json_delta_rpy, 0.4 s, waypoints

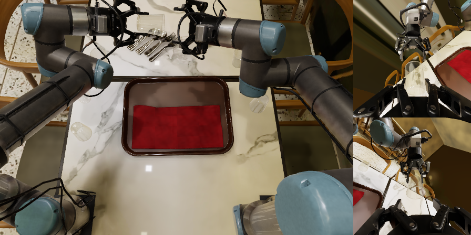R 551 1 364, 48 77 -41, 70 -6 71, 88. L 563 94 359, 31 -86 -41, -70 9 -70, 54. Camera 25 -6 978, 35 0 -94, 0 -100 0

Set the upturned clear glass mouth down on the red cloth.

{"right": {"position": {"x": -0.2, "y": -0.4, "z": -0.4}, "rotation": {"roll": -0.1, "pitch": 0.0, "yaw": 0.0}}, "left": {"position": {"x": 0.0, "y": 2.0, "z": 2.9}, "rotation": {"roll": -0.1, "pitch": -0.3, "yaw": 0.1}, "grip": 0.16}}
